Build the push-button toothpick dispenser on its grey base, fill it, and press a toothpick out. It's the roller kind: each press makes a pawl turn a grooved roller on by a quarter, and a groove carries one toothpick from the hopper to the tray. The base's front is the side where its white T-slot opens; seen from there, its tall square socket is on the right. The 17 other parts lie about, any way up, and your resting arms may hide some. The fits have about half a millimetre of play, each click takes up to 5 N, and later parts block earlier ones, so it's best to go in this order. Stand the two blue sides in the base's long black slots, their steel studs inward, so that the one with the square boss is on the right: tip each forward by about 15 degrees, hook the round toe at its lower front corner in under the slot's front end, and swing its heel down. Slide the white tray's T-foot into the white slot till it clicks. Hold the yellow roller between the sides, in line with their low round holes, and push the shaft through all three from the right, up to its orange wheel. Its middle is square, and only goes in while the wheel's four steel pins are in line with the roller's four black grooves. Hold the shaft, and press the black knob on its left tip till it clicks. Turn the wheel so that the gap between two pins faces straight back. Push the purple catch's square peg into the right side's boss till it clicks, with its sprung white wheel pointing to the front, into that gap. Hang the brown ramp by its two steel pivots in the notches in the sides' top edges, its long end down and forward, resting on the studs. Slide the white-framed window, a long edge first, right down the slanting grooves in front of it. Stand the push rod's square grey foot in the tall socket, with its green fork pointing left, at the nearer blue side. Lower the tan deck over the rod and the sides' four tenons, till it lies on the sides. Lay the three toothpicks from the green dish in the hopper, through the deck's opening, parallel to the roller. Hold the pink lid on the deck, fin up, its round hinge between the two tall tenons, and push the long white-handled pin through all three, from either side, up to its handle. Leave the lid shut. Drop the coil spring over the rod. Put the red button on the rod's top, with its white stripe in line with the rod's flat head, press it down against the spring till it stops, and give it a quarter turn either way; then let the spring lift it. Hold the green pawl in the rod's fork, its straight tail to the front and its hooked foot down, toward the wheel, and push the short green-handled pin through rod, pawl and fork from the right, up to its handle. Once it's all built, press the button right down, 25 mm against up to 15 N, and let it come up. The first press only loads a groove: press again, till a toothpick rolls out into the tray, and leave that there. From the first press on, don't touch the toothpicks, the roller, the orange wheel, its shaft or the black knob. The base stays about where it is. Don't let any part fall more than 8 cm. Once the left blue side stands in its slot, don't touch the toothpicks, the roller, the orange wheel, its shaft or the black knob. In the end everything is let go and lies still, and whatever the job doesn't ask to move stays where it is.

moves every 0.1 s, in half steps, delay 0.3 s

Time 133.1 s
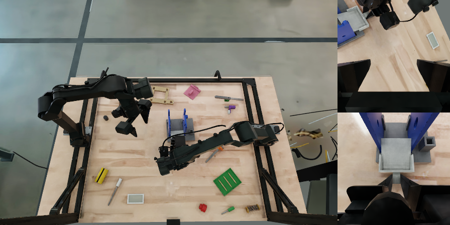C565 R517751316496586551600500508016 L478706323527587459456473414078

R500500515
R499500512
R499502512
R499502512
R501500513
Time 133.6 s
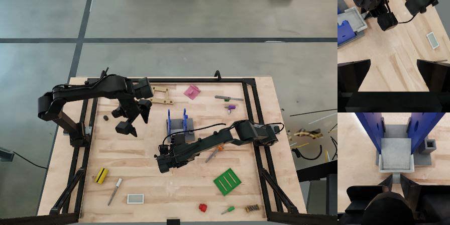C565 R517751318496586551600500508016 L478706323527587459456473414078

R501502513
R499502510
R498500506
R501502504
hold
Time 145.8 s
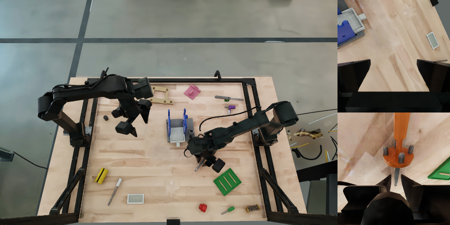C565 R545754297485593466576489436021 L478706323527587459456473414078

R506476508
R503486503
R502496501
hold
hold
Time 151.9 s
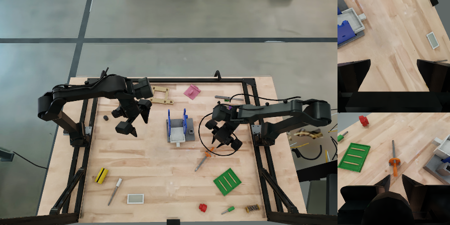C565 R564745318461580455427503568026 L478706323527587459456473414078

hold
hold
hold
hold
hold
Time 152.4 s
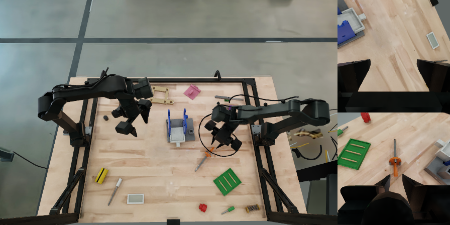C565 R564746318461580454423499564026 L478706323527587459456473414078

hold
R499504498
R495508495
R496510493
R497510495
R497508495
R497508495
R497508495
R497510495
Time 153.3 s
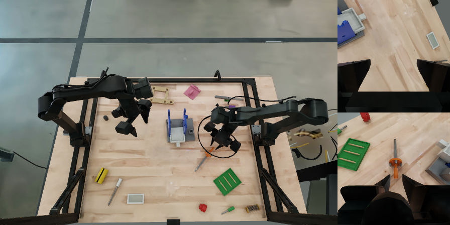C565 R563748316461580454423499564026 L478706323527587459456473414078

R497510495
R497510495
R497508497
R499508496
R497510495498500499500
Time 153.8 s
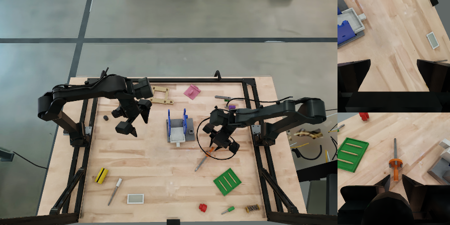C565 R562750315461580454423499564026 L478706323527587459456473414078

R499508496
R501504498
hold
R500502500500500500474
R502502501500502500474
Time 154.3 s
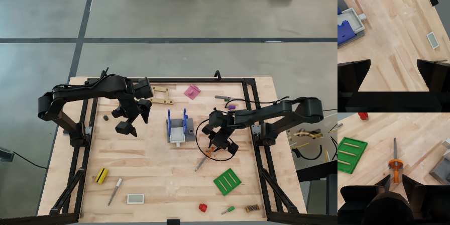C565 R561751314461580454423499564026 L478706323527587459456473414078

R502502501500500500486
R500502500500500500490
R500500500500500500490
R502500501500500500490
hold
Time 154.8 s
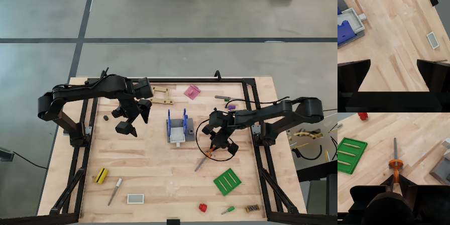C565 R561751314461580454423499564011 L478706323527587459456473414078

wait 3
R501494498 L491498495497494497500
R500486500 L480500488493486494500
R499482502 L475500485491484493500
R496480501 L475500485492484491500
R496486499 L482500491495490495500
R487484496503498505490 L484504489495494496496
R481480493505498505490 L481506486495496496500
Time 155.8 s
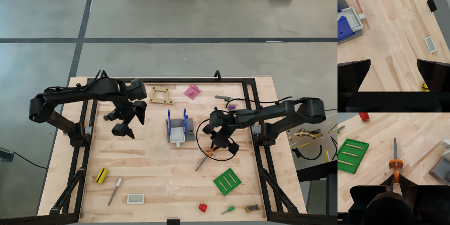C565 R562750314462580454423500564011 L474705321534584458462472412078

R476476491504496507490 L480510484495496496500
R475476493504496507490 L480510484497496497500
R477478493504498507490 L480508484497496497500
R477478491506496508490 L477508485495496496500
R476478491506496508490 L477510485495496496500
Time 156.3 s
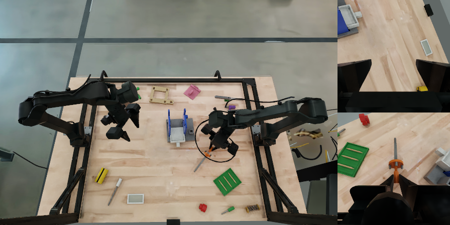C565 R559746313460580455422496562011 L469706318540581457466470411075

R476476491505496510490 L478510483495496496500
R485484494503498505490 L487506488
R481486495502500507490 L488508490500500500492
R475486493502500509490 L485510487504504501492
R472484490501500511490 L480514484503506503495
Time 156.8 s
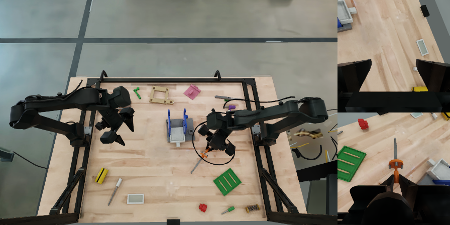C565 R553741311457580457420488559011 L464708314543578456468467411075

R472484490501500511490 L481512486503506503500
R472484490501502511490 L481514486503504503500
R471484492501502511490 L480512484506504502500
R471486492501500511490 L480512484504506501500
R469484491501500511490 L480514484504506501500
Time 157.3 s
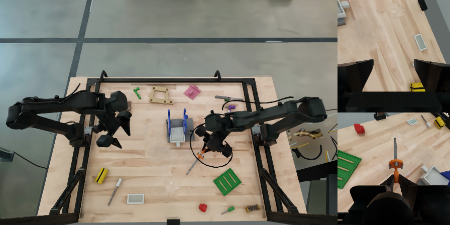C565 R549739309452577458421483559011 L461711311541580456465469412068

R479488494502500509490 L488510490
R479488494500500508490 L490508493504504501495
R475490493500502508490 L490508493505506504495
R469488491499502510490 L488510490505508504500
R468488489499502510490 L488510490506508502500
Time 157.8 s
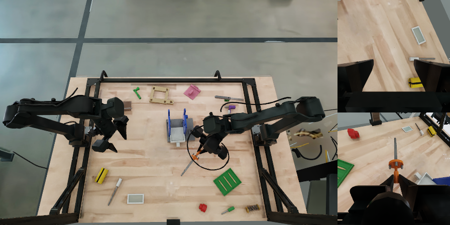C565 R542737307446574460423475559011 L456713307538582457462472412067

R469488491498502508490 L488510490506508502500
R469488491497502510490 L486510490505508504500
R469488491499502510490 L488510490505508504500
R469488491499502510490 L488512490508508502500
R479492494498500506490 L493506494504506501500
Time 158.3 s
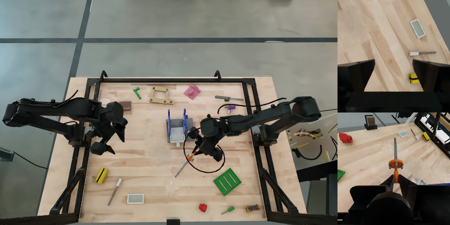C565 R535735305440570460426471560011 L453716305534584458457475413064

R478492496498500506490 L493506496504504501500
R475494493498502506490 L493506496506506502500
R469490491498502508490 L490510493506508502500
R467492491498502508490 L491508493506508502500
R467490491498500508490 L491508493506508502500
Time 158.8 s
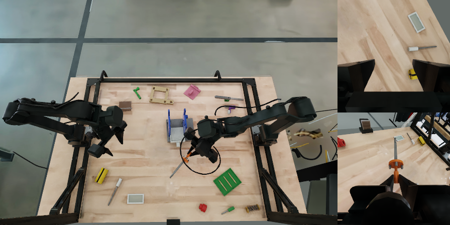C565 R529734303436566460428467561011 L451717303530587460452478415064

R469490491496500507490 L491508493506508502500
R469492491496502507490 L491508493505508504500
R469492491496502507490 L490510493505508504500
R479494494 L493506496504506501500
R479494494499500504490 L495506496504506501495
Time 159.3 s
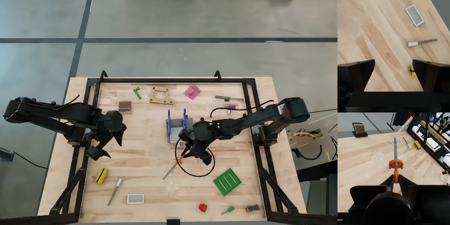C565 R523733301433562460430465562011 L449719302527589462447481417064

R473494492498500506490 L495506496506506502495
R469492493496500505490 L493508494506508502500
R469494491496500505490 L493506494506508502500
R469494491 L491508493506508502500
R469496491496500505490 L491508495506508502500
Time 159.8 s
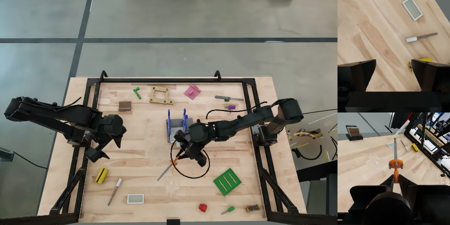C565 R516733300430559459432463564011 L447721300523591465442484420059

R467494493496502505490 L493508494506510502500
R469496493 L493508494506510502500
R479494494499500504490 L495504496504506501500
R481496495 L497504497504504501500
R474498495 L495506496504506501500
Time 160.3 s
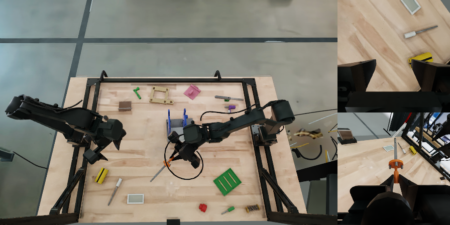C565 R508733298428556459434463565011 L445723298520593468436487424059

R469496493498498501490 L493506496506508502500
R469498493 L493508496506508502500
R469498493 L493508496506508502500
R469498491498500501490 L495506495506510502500
R469498491 L493508494506510502500
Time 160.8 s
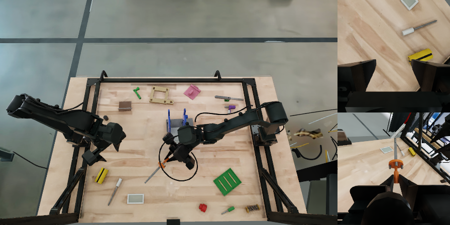C565 R503734296428555458434463565011 L444724297517594470432489427059

R467496493498498501490 L493508494506508502500
R481498495 L496506499
R481498495 L496504499504506501495
R474502495498498499490 L495506496504508501495
R468500495 L493506494504508501500
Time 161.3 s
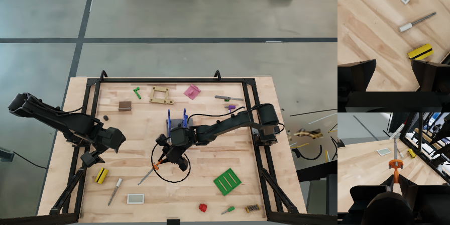C565 R496734295428554456433464565011 L443725296514595473427492432059

R471500494498498499490 L493506496506508502500
R471500494499498498490 L493506496506510502500
R469500491 L495506496506510500500
R469498493498498499490 L497506497506508500500
R469500493496498499490 L495508496506508502500
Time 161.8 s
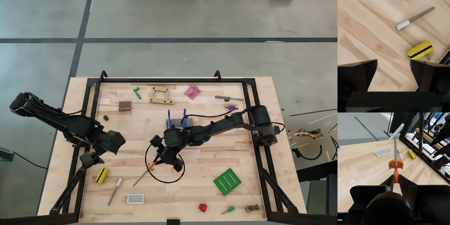C565 R490736294429555455432465565011 L442726295512596475424493436055

R481498495 L497504497
R482500497 L495504496502506501500
R476502495498498499490 L495506496504508501500
R471504494 L495506496506508502500
R469502491499496498490 L495506496506508500500
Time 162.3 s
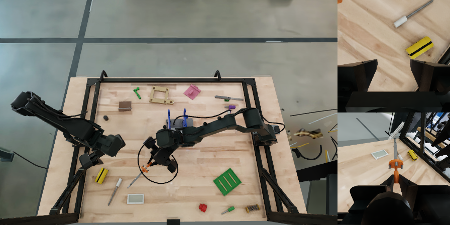C565 R484737292432556453430468564011 L440728294510597479419496442055

R469504493 L497506497506508500500
R471504494499496498490 L495508496506510502500
R471506494 L495506496506510502500
R471504494496498499490 L495506496506508500500
R482500499 L490510491510518501500
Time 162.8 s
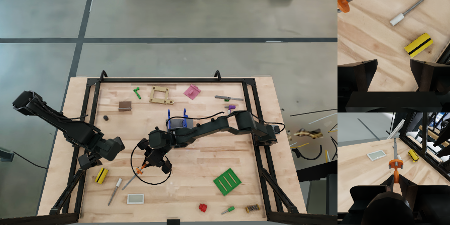C565 R477740290434557451428471563011 L439729293508598482415498447055

R494496498 L487518488516528501500
L490514491513522499500
L490514493513522499500
R498496499 L486518490516528502500
R498496499 L490514493512522501500
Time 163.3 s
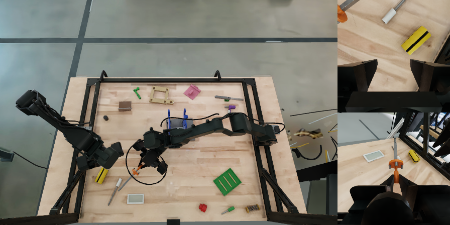C565 R473741290435557450427473563011 L437732291506599489409501459055

R498496499 L490512491513522499500
L488518490516528501500
L490512493513522499500
L491512493511520499500
L490514491515524500500
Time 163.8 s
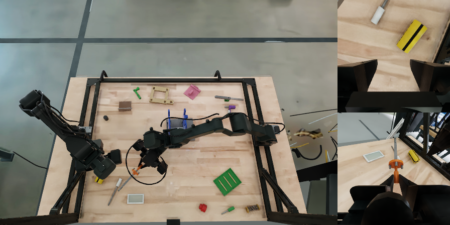C565 R473741290435557450427473563011 L434735289504600500402504481055

L491514493513522499500
L493512494510520501500
L491514493512520501500
L490514491513522499500
L495508495508514500500
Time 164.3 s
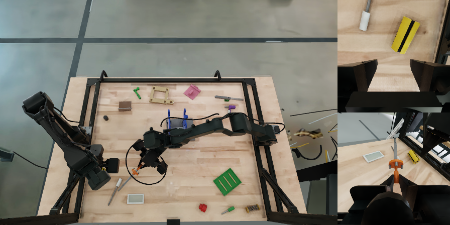C565 R473741290435557449427472563011 L432738287505599509400505500055

L495508496506514500500
L495508496506514500500
L493510496508516500500
L495510495508514500500
L497508495506512500500
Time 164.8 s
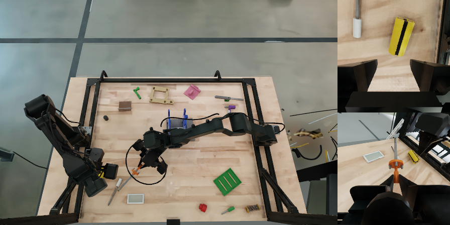C565 R473741290435557449427472563011 L430741285507599515401505514055

L499504498504508499500
L497506497504506501500
L497508497504506501500
L497508497504508501500
L497508497504510501500
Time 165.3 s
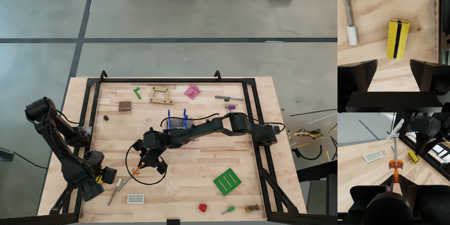C565 R473741290435557449427472563011 L429743284509598520403504526055

L497510497504510499500
L496510499506508500500
L496510499506508502500
L497508497504508501500
L497508497502508501500
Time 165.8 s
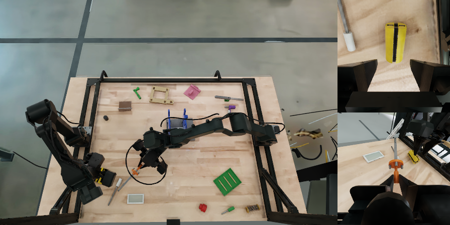C565 R473741290435557449427472563011 L428745283510597523406502533055

L498504499
hold
hold
hold
L501512502
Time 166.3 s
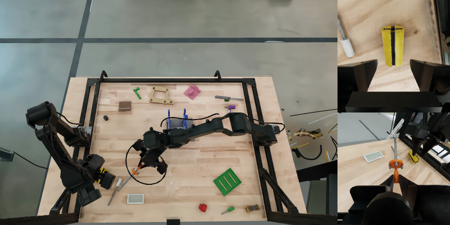C565 R473741290435557449427472563011 L427747283511596524408501538055

L503520505
L501518504
L501512502
L501512504
L501514504
L501512504
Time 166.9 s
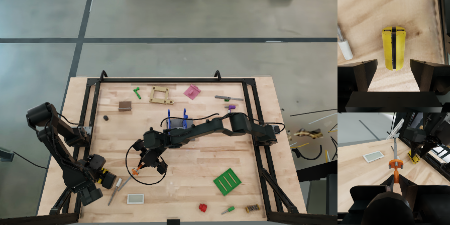C565 R473741290435557449427472563011 L427750283511596524408501538055

L501510504
L499508502
L499510504
L499508502
L499504502
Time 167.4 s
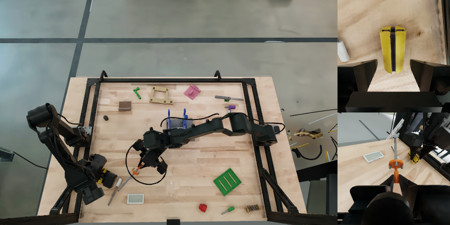C565 R473741290435557449427472563011 L428752284511596524408501538055

hold
L499502502500498500460
L499502502502498501460
L500500500500498500460
L500500500500500500465
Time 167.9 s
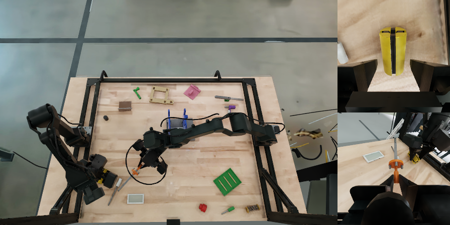C565 R473741290435557449427472563011 L428754284511596524408501538049

L499500502500500500465
L500500500500500500465
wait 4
L500486500
L499472502
L500478500
L500492500
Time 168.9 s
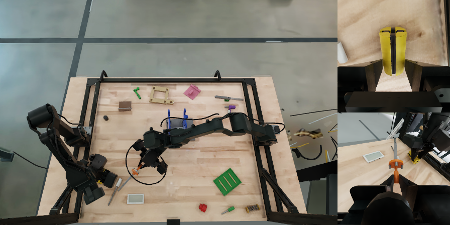C565 R473741290435557449427472563011 L428754284511596524408501538035

hold
hold
R511480512
R540440536
R563412556502500499490
R559426548
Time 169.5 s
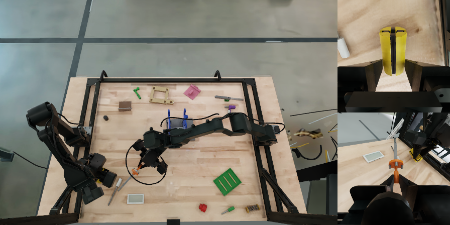C565 R473740290435557449427473563011 L428750285511596525408500538035

R531468521
R510496503
hold
hold
hold
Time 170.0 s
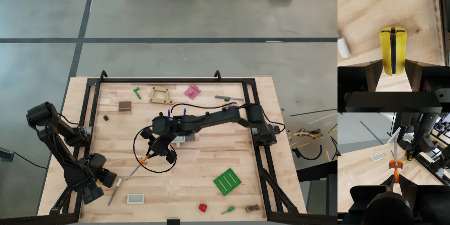C565 R483726298435557450427472563011 L428750285511596525408500538035

R501498504
R503494520501506496490
R507484541505514491490
R513474562506522487490
R522466577507528483490
R531462588510532480490
R545458598510536478490
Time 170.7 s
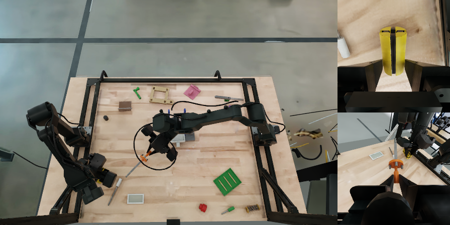C565 R484724303435561455430474566011 L428750284511596525408501538035

R560454602511538476490
R574450606513540475490
R587448604514540473490
R597446598513540475490
R606450588512538474490
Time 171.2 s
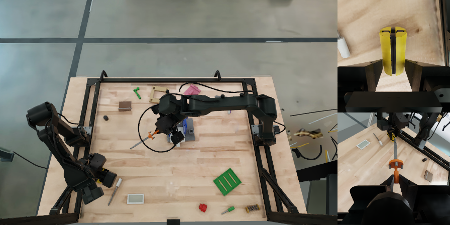C565 R495713326438576480447479582011 L428750284511596525408501538035

R607452576511534476490
R606456566512530479490
R597460555512526480490
R582466540509522484490
R563476528505516489490
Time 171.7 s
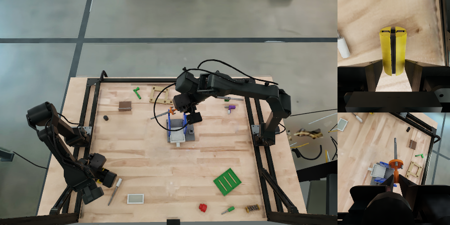C565 R517701347453588505468478592011 L428750284511596525408501538035

R537486515504510495490
R515494506
hold
hold
hold
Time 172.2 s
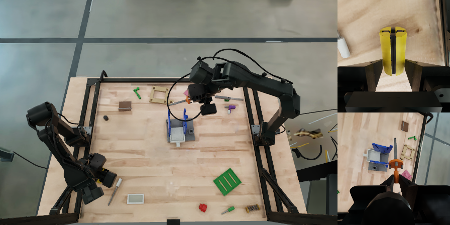C565 R535692356465592517481475595011 L428750284511596525408501538035

hold
L510488501502502501490
L534460504504508499490
L559426513507512498490
L570406524509516496490
L562406530509514498490
L538434526506510500490
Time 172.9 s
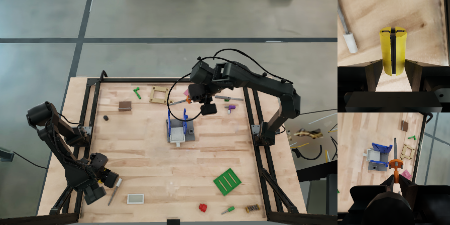C565 R535692356465592518481474595011 L432745285512596525409500541035

L515472515
L501496502
hold
hold
hold
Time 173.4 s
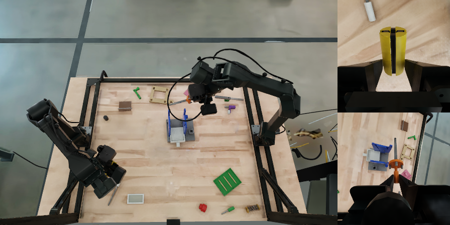C565 R535692356465592518481474595011 L443730290515594529413499548035

hold
L502500501
L511498499502504499490
L523496498504508499490
L537496496506514500490
L549496497508516500490
L559496498510520501490
L568494501512522501490
L574496502514526502490
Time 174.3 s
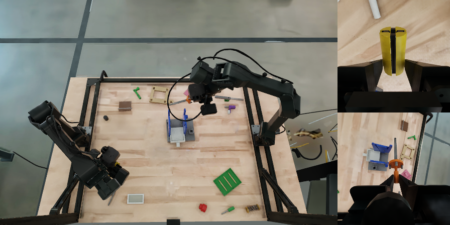C565 R535692356465592518481474595011 L448729289517594531416497554035

L583498507516526502490
L588500513519528505490
L593502518521530506490
L597504526523530507490
L598508534524528509490
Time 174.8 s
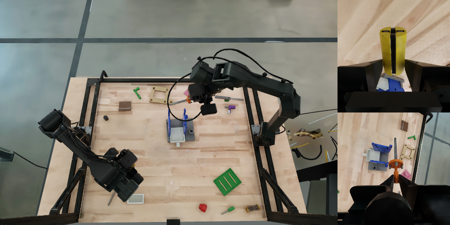C565 R535692356465592518481474595011 L466729290522590537429488569035

L597510540526528512490
L595512546525528513490
L591516551525528515490
L586518556525526515490
L580520560527522516490
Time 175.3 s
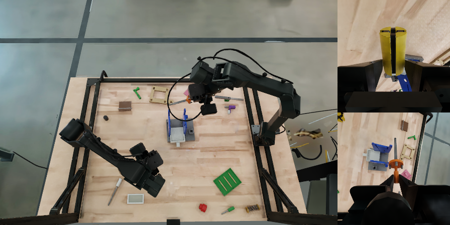C565 R535692356465592518481474595011 L490731298525584548450468581035

L572520562526520518490
L563522562524520519490
L558522560522518519490
L549520560520514518490
L538518555518512516490
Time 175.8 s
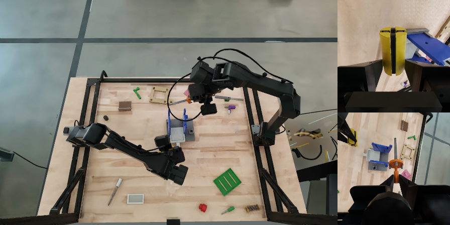C565 R535692356465592518481474595011 L509737312525576560474446580035

L530516546515510515490
L524514538511508512490
L517508528508506509490
L510506517505504505490
L504502507
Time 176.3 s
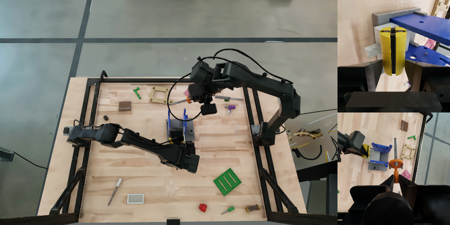C565 R535692356465592518481474595011 L520742326522570568492432573035

hold
hold
hold
hold
hold
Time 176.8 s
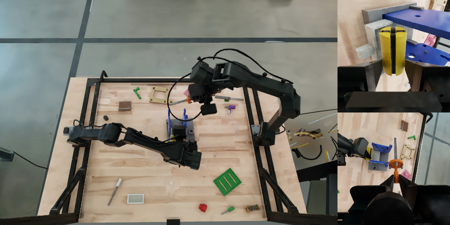C565 R535692356465592518481474595011 L521743329521569569495430571035

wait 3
L501498498498504499490
L501498496496510499490
L501496496497514497490
L501498496497516497490
L500498500498510499490
L500498506
L498498508
L494498507
